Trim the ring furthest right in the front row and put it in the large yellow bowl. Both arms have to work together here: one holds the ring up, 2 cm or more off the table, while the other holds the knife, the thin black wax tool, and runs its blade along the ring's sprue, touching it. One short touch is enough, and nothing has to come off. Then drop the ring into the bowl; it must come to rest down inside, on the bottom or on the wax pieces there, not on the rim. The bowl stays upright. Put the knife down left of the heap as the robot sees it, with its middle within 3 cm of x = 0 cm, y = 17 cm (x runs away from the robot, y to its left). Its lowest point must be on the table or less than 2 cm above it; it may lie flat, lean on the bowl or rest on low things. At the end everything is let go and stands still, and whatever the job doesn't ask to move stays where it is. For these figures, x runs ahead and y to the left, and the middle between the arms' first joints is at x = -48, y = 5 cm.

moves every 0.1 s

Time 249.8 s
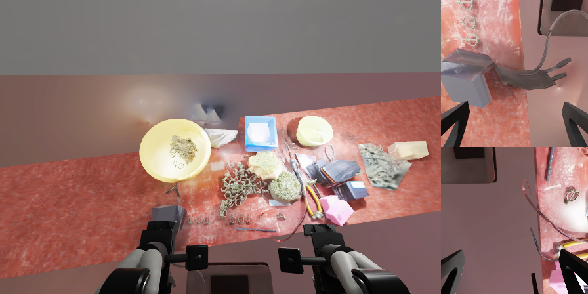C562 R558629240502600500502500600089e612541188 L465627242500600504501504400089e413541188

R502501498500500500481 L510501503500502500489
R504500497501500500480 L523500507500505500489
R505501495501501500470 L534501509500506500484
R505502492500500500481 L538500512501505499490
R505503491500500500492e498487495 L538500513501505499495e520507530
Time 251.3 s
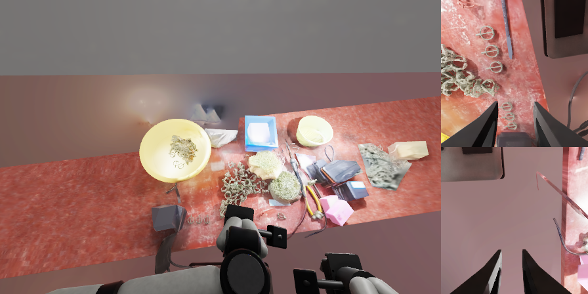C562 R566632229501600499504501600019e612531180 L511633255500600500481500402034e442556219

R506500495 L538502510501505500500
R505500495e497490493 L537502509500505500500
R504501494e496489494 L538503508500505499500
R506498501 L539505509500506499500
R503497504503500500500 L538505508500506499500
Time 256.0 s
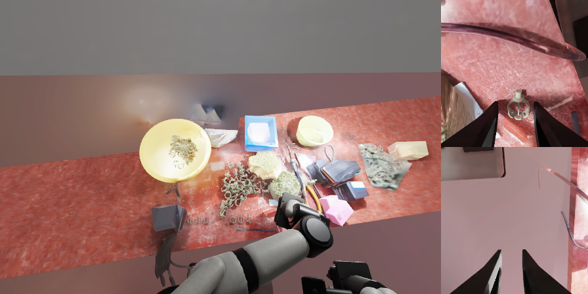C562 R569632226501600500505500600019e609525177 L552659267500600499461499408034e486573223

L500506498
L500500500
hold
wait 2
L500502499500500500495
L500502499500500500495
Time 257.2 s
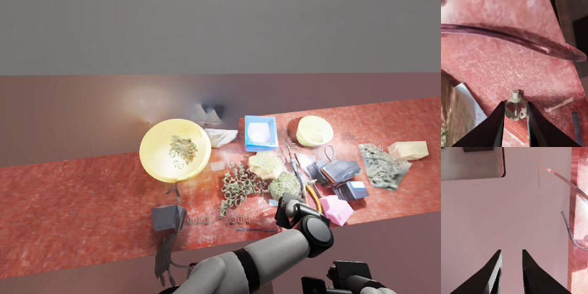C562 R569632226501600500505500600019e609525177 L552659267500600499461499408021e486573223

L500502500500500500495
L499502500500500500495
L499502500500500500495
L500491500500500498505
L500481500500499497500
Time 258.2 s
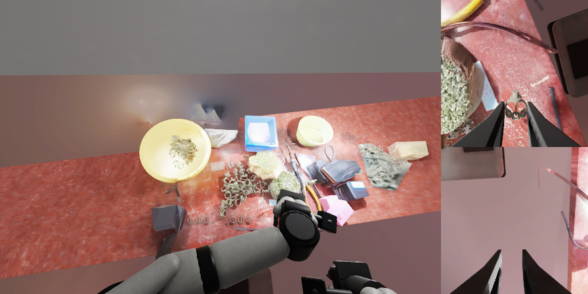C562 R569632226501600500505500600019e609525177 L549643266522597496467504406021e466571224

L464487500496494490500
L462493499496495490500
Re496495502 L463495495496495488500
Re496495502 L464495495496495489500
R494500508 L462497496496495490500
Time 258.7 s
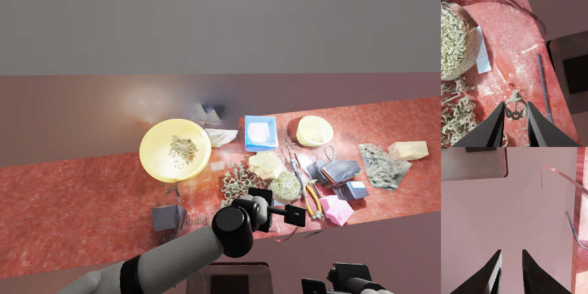C562 R568632226501600499505501600019e608524179 L532638266542590494476505403021e443573217

R489503512 L463497495496495488500
R488507509 L465497495496495489500
R483510510 L463499495496495490500
R477511518 L464497494496495488500
R474511519 L465497495496495489500
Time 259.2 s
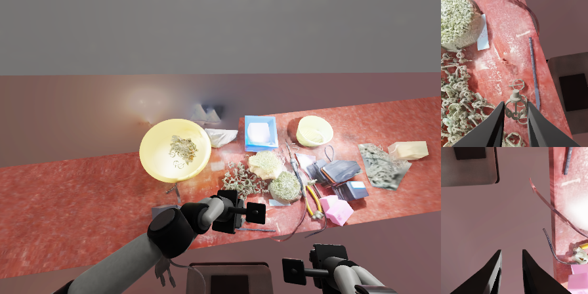C562 R559635235501600501505499600019e606530191 L515635264562578495485505401021e426573204

R475513516 L464499494496495490500
R475513517 L465496493496496488500
R475512517 L466496494496496489500
R475513516 L469499495496495490500
R475514518 L475499495496495488500
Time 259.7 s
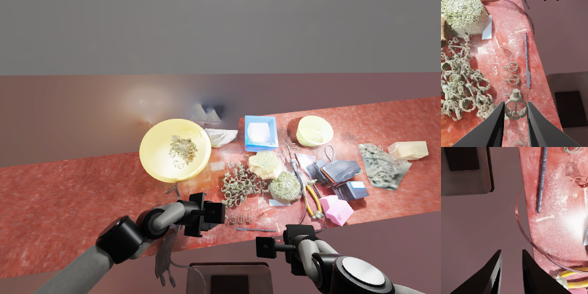C562 R547640246501600501505499600019e599539205 L500632262578563496493503400021e416571193

R475513517 L477499496496496489500
R476514514 L484503497497497495500
R479515513 L494502497
R482514511 L500499498
R485511507 L501498498
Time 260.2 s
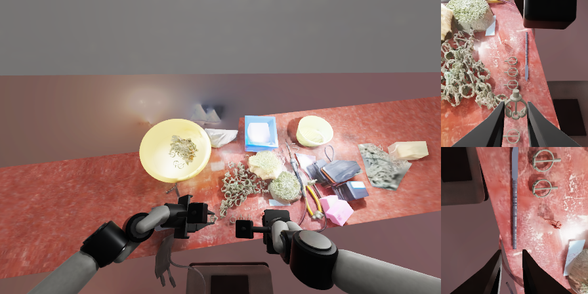C562 R537646254500600501505499600019e591547214 L495633262582558498498500400021e413570190

R492507504 L501498498
R497509501
R499511500
R499512499
R498509499
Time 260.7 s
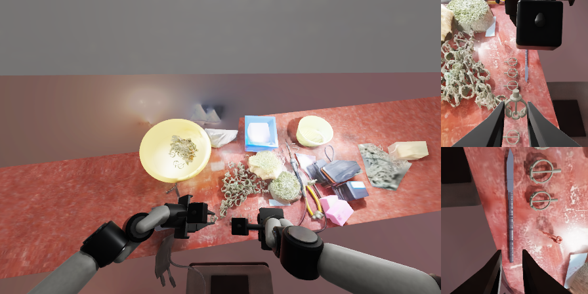C562 R535650255500600500506500600019e589551216 L495633262582557498498500400021e413570190

R499507500
R499507500
R498507500
R498506500
R498506501
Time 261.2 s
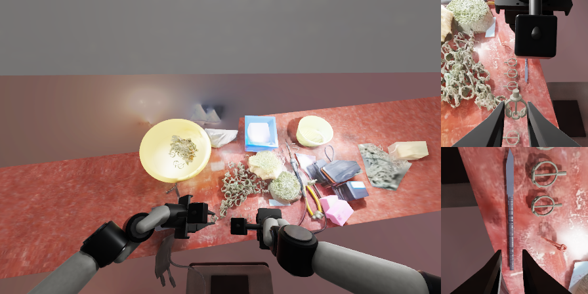C562 R535653255501600499506501600019e588553216 L495633262582557498498500400021e413570190

R499504501
R498502499
hold
hold
hold
R498502499501498500500
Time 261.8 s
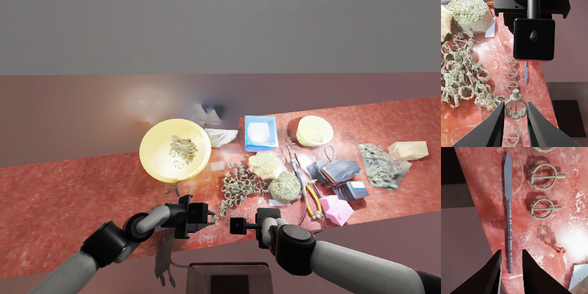C562 R534653256500600500505500600019e587554217 L495633262582557498498500400021e413570190

R498504499
R499504499
R498503499
R497504498
R498504498
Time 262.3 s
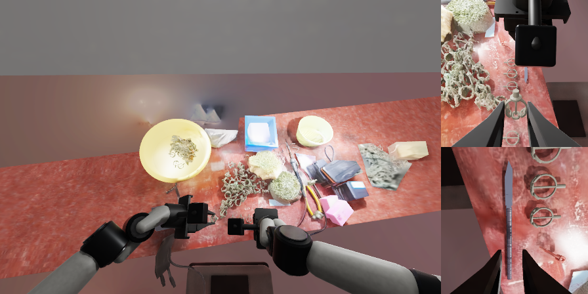C562 R533654256500600500504500600019e587554217 L495633262582557498498500400021e413570190

R499505499
R501506500
R501507499
R501505499
R500505499
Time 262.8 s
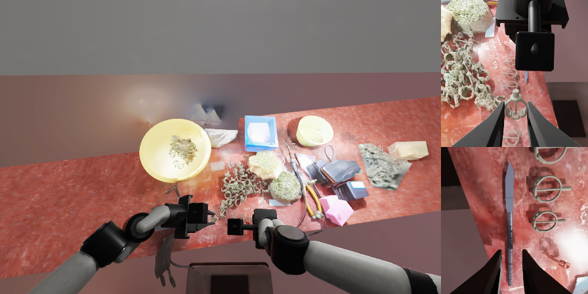C562 R533657256500600500505500600019e586556217 L495633262582557498498500400021e413570190

R501506500
R500505499
R500505499
R500505499
R501505499
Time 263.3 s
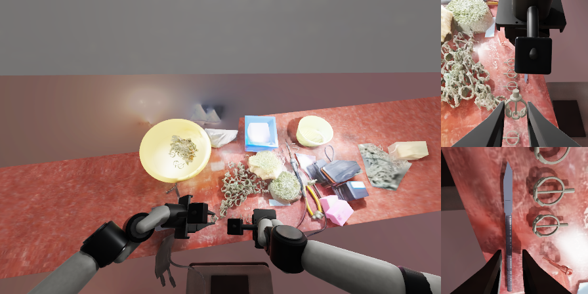C562 R533658256500600500505500600019e586557217 L495633262582557498498500400021e413570190

R501505499
R500506499
R500505499
R500500500
hold
R500500499
hold
R500501499500500500495
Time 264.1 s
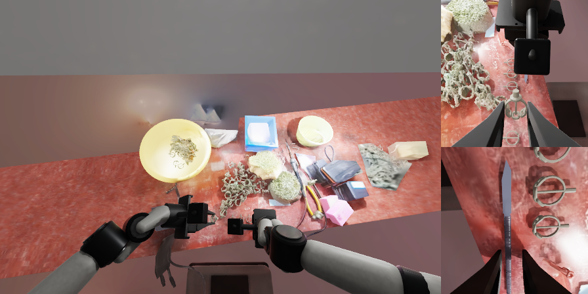C562 R533659256500600500505500600018e586558217 L495633262582557498498500400021e413570190

R500502499500500500495
R500502500500500500494
R500502501501500500494
R501502501501500500495
R501502501501499500495
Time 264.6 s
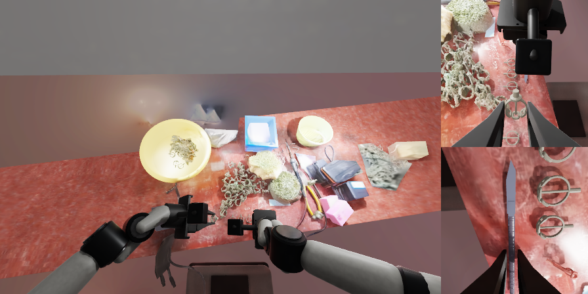C562 R533659255500600499505501600008e586558217 L495633262582557498498500400021e413570190

R501502502501499500495
R501502502501500500495
R501502501501500499495
R501502500500500499495
R501497501501500502507
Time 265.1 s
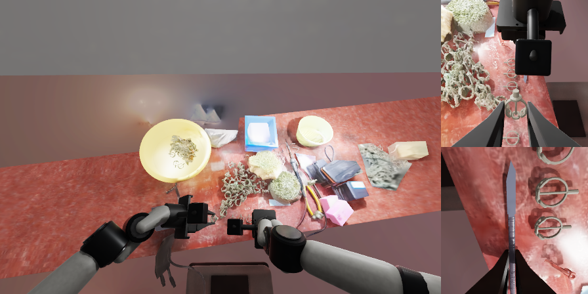C562 R533659255500600500505500600006e586557217 L495633262582557498498500400021e413570190

R501492501501500505500
R498484500501499512500
R496476501500499517500
R493476502500500518500
R490478504501500518500
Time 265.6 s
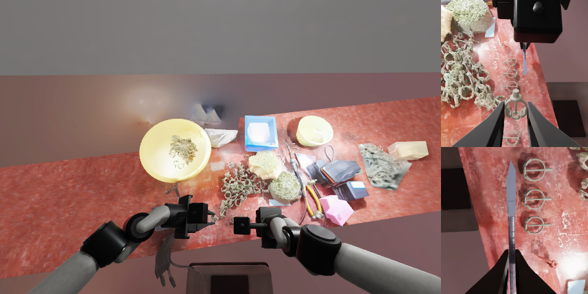C562 R530651257475597503503498600006e595554211 L495633262582557498498500400021e413570190

R482483501500500519500
R479487499499499519500
R478489498499499519500
R480488499499499518500
R487493498498500511500
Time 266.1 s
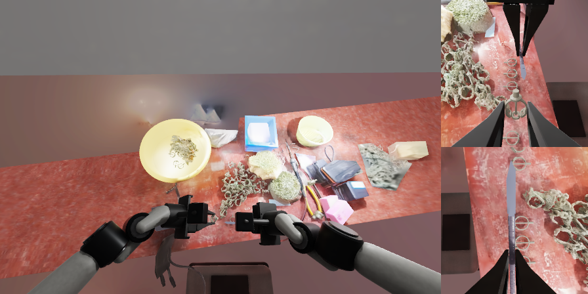C562 R519644259446584503503498600006e600555207 L495633262582557498498500400021e413570190

R487493497498500511500
R481488498499499516500
R482489499499499511500
R487493498
R493495499
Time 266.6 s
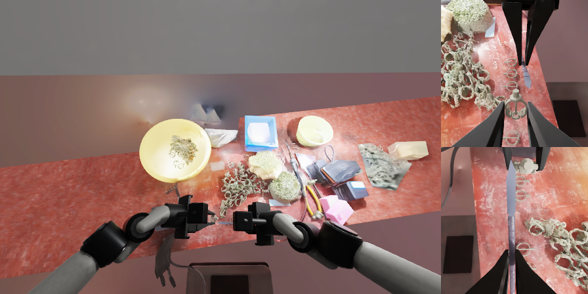C562 R512640259434575502502500600006e601558206 L495633262582557498498500400021e413570190

R495496499
R498496499
R498496499
R498497499
R498497499
R498497500
R499498500
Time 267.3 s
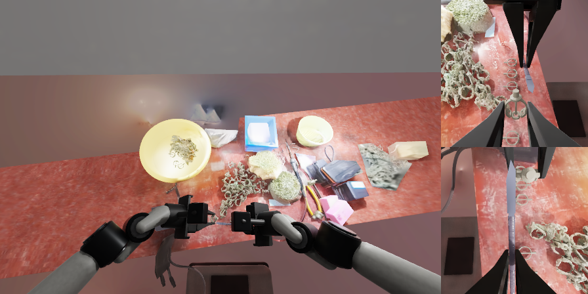C562 R511640258434575501502500600006e601558206 L495633262582557498498500400021e413570190

hold
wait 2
R497502502
R495504503
R495503504
R499503504
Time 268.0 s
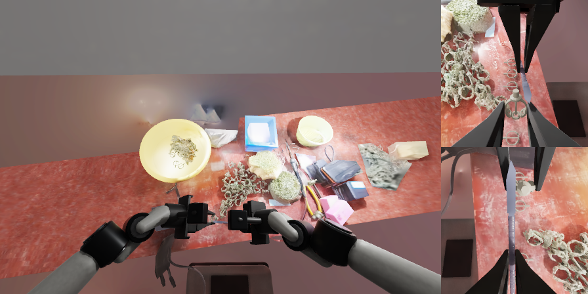C562 R509639260433574502502499600006e600559207 L495633262582557498498500400021e413570190

R501502505
R500502505
R500502503
R500501503
R500500503
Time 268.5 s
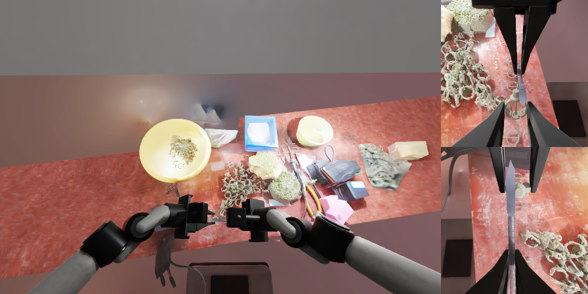C562 R508639261433574501501500600006e599559208 L495633262582557498498500400021e413570190

R499498503
R498497503
R498497502
R499498502
R500499502
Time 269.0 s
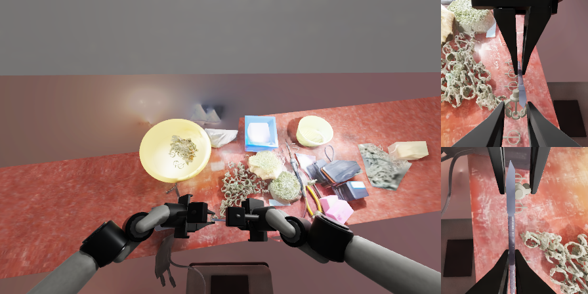C562 R508639261434575501502501600006e599559208 L495633262582557498498500400021e413570190

R500499502
R500499502
R500499502
R500499502
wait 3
L490497504500500501500
L480494507500499503500
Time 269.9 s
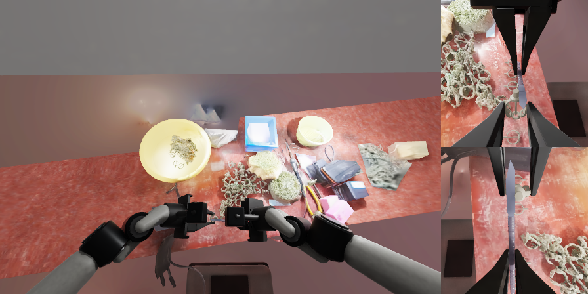C562 R507638261433574500501501600006e598559208 L494632262582557498498500400021e413570190

L474493516500497507500
L470493527500495511500
R501502499 L471492532501494512500
R498502502502501494500 L476493534502494512500
R495502505503501490500 L482495535501494511500
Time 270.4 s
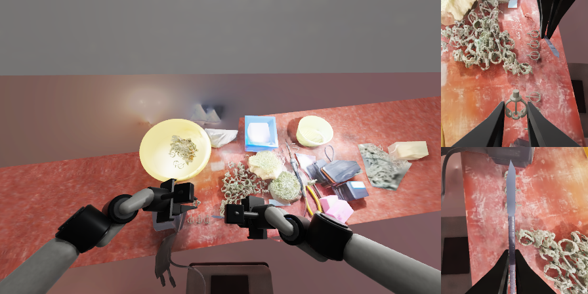C562 R508638263437578504504499600006e597559210 L481630273570571503506499400021e414565193

R488499506504500489500 L484496536501494511500
R482499509504500489500 L485495538501495511500
R481500512504500489500 L486494539501495511500
R479499514504500490500 L487494539501494510500
R480500514504500489500 L488495538501494510500
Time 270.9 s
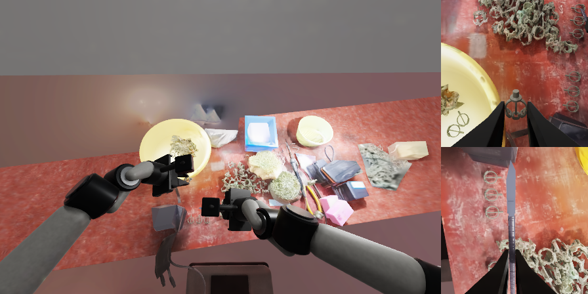C562 R501638270454588510505491599006e586558218 L473630291555583509515501401021e421565203

R480501514504500488500 L487497538501494511500
R479500513504499489500 L488498537501495511500
R478501513504499489500 L489502536501495511500
R479504513504500489500 L490507534501494510500
R479505512504500489500 L491510532500494510500
